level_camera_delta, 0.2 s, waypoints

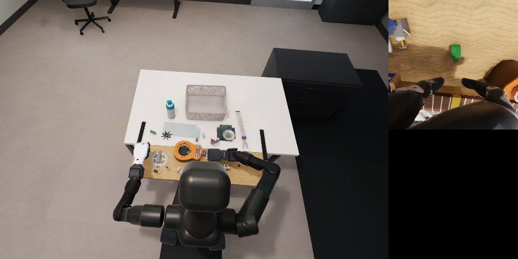R 141 1224 496, -1 99 14, -100 -1 -1, 21, tips -17 95 167, -16 141 177, -33 104 137, -39 104 115, -53 104 115. L -269 1110 529, 46 75 48, 8 -57 82, 7, tips 42 114 145, 40 153 143, 50 116 106, 63 116 91, 86 113 82. Camera 1286, 2 86 52, 100 -2 0

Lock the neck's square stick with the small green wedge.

R492511496495497494499 L502501500500501501498t500500500i500500500l500500500
